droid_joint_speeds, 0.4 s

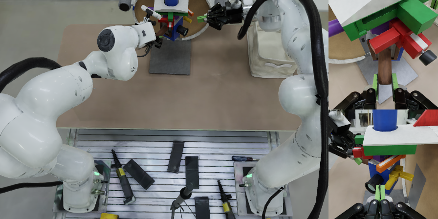R joints 24 5 -17 -114 82 105 -115, 572 -107 285, 5 97 -26, 100 -5 -1, 0. L joints -15 -15 -20 -141 -29 174 25, 512 74 245, 61 -43 -67, -57 -82 0, 24. Camera -245 18 1165, 42 2 -91, 2 -100 -1

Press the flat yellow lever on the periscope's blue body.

[0.00, 0.00, 0.00, 0.00, 0.00, 0.00, 0.00, 1.00, -0.36, 0.03, 0.41, 0.07, -0.40, -0.12, 0.66, 1.00]
